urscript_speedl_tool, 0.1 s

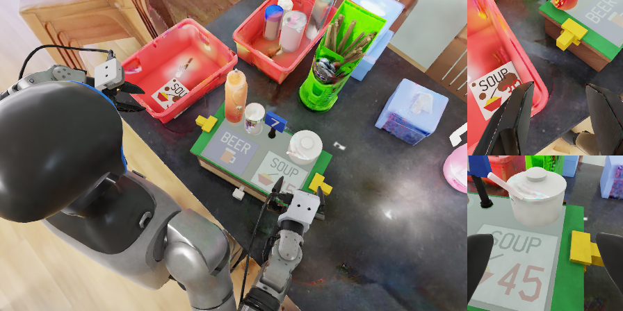R 148 661 172, 29 28 91, 95 3 -31, 81. L -221 609 364, 78 62 12, 16 -2 -99, 40. Camera 809, -1 94 35, 100 1 0

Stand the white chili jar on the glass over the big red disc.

speedl(in_tool([-0.005, 0.073, -0.078, -0.15, -0.12, 0.03]), a=5) # right
rq_move(0) # right
speedl(in_tool([0.000, 0.000, 0.000, 0.00, 0.00, 0.00]), a=5) # left
rq_move(131) # left
